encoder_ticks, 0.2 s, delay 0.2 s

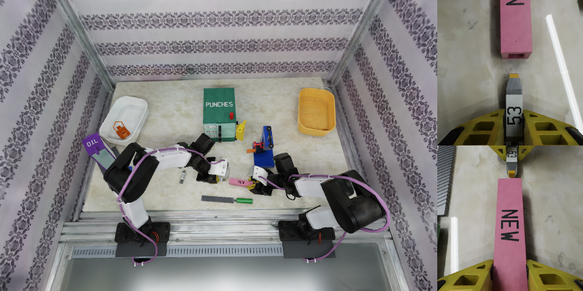R joints 24 80 14 12 -41 -41, 182 -110 17, 15 77 -62, 98 -20 -1, 22. L joints -41 104 53 -24 29 58, 213 24 14, -12 -51 -85, -98 22 1, 12. Camera -162 3 957, 49 1 -87, -1 -100 -2
2320,2954,2202,2181,1585,1581,22,1583,3226,2652,1774,2374,2711,12

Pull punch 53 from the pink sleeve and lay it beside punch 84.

2320,2954,2202,2181,1585,1581,21,1585,3219,2651,1766,2376,2717,10
